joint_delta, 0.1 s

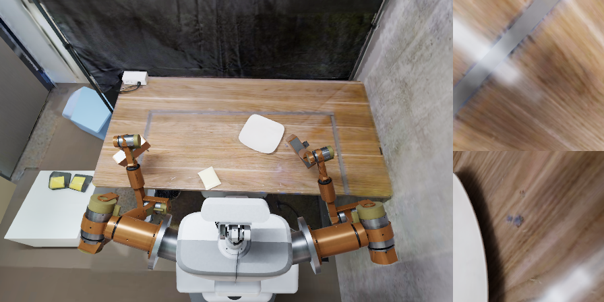R joints 121 -86 -91 -116 6 106 73, 496 -297 74, 62 0 -79, -62 -62 -48, 84. L joints 51 104 -105 -117 16 134 -37, 429 472 72, 28 2 -96, 66 -73 18, 84. Camera -181 9 1252, 48 3 -88, 3 -100 -1

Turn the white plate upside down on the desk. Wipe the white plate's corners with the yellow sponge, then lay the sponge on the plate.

R503489461500486465604499
